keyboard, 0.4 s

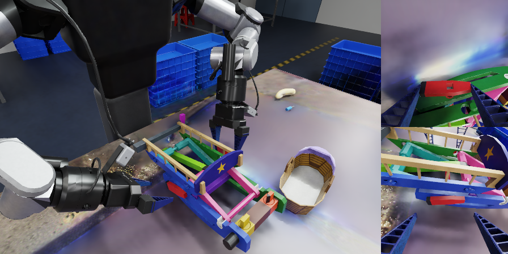R -82 487 374, 75 48 45, 62 -31 -72, 102. L 114 496 538, 0 91 -41, 56 -34 -76, 86. Camera 550, 0 60 80, 100 0 0

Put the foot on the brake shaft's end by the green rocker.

L> d2 f10 s1 q3 j1 x40
